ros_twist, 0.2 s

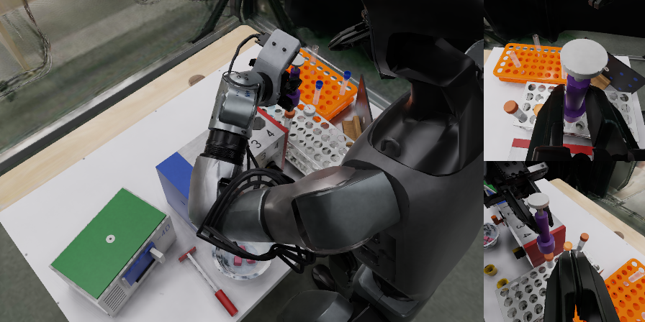R 252 -169 259, 50 77 -41, 83 -56 -3, 0. L 265 -80 222, 8 -87 -49, -100 -9 1, 17. Camera -75 345 773, 41 -36 -84, -66 -75 0

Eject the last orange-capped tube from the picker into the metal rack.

right_twist: {linear: {x: 0.000, y: 0.000, z: 0.000}, angular: {x: 0.00, y: 0.00, z: 0.00}}
right_gripper: {position: 0.000}
left_twist: {linear: {x: -0.049, y: -0.023, z: -0.027}, angular: {x: 0.01, y: -0.01, z: 0.08}}
left_gripper: {position: 0.000}
